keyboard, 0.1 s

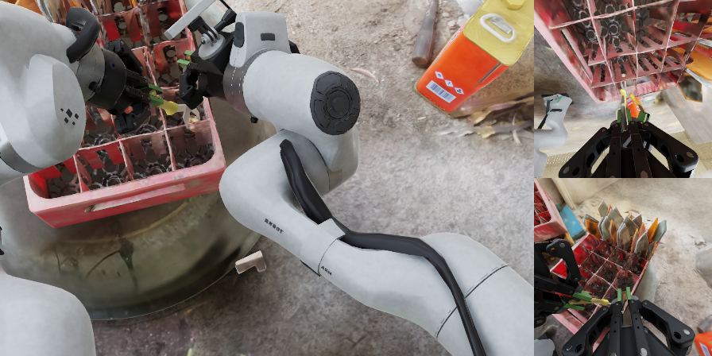R -52 987 439, -51 73 46, 62 -5 78, 12. L -103 973 378, 46 88 15, -18 -7 98, 12. Camera 1442, 6 96 26, 100 -6 0

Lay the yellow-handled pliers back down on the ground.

R> r18 s1 x11 L> r18 x12
